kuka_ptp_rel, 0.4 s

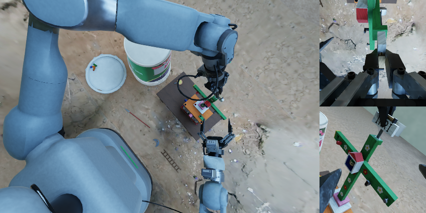R joints -57 20 0 123 27 -2 -1, 489 -114 506, 74 64 -19, 63 -58 52, 100. L joints -60 -70 102 -77 97 -24 -49, 546 -43 546, 2 -51 -86, 100 3 0, 9. Camera 274 3 1205, 9 11 -99, 77 -64 0

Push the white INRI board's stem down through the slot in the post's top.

R: GRIP(101.4)
L: PTP_REL {A1 0.44, A2 0.04, A3 0.09, A4 -0.19, A5 0.06, A6 0.24, A7 0.51}
L: GRIP(0.0)
